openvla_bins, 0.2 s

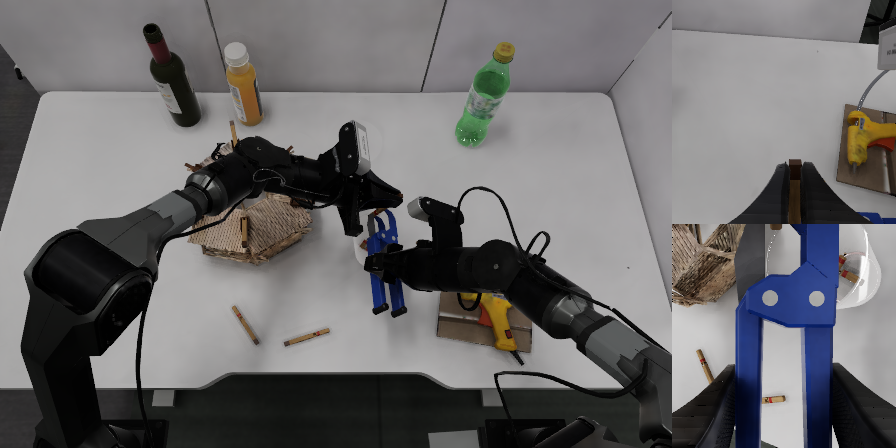R 75 63 762, -57 4 82, 81 22 54, 46. L 83 -40 763, 88 16 44, 6 89 -46, 6. Camera 859, 0 -42 -91

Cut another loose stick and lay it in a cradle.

128 128 128 128 128 128 117 129 131 126 128 128 128 0
